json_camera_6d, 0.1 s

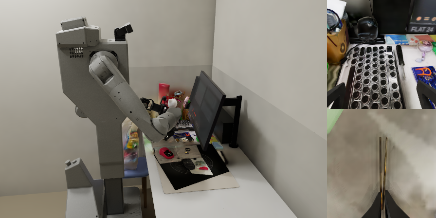R 18 206 1993, -31 82 48, 71 -14 70, 5. L 54 29 2145, 92 33 22, 12 32 -94, 89. Camera 893, 0 -94 -34
{"right": {"position": [0.018, 0.206, 1.993], "rotation": [-0.636, -0.557, 0.534, 0.705, -0.138, 0.695], "gripper": 0.005}, "left": {"position": [0.054, 0.029, 2.145], "rotation": [0.379, -0.890, -0.254, 0.117, 0.319, -0.941], "gripper": 0.089}}

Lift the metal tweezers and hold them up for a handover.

{"right": {"position": [0.018, 0.206, 1.993], "rotation": [-0.636, -0.557, 0.534, 0.705, -0.138, 0.695], "gripper": 0.000}, "left": {"position": [0.051, 0.032, 2.139], "rotation": [0.389, -0.880, -0.274, 0.057, 0.319, -0.946], "gripper": 0.050}}
